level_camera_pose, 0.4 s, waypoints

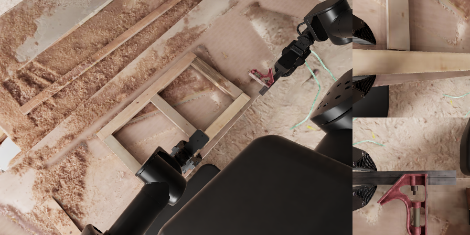R 447 898 523, 0 100 0, -72 0 69, 23. L 59 922 186, 29 88 38, 72 6 -69, 51. Camera 940, 0 94 33, 100 0 0
R612725381500600500428500569023 L515730297529588538572506431051

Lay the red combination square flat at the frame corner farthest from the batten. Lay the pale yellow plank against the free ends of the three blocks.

R612725381500600500428500569000 L514730297528588538572507431050
